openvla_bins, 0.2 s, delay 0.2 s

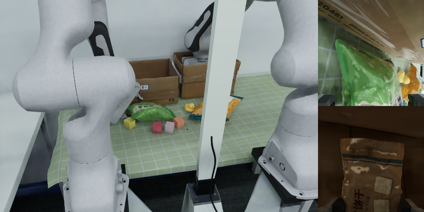R 216 -145 1341, 4 92 39, 98 -11 16, 51. L -108 5 1115, 69 35 64, 58 -79 -19, 78. Camera 691, 0 -83 -55

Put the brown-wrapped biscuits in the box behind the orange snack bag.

128 132 131 128 128 128 161 129 129 129 128 128 128 255
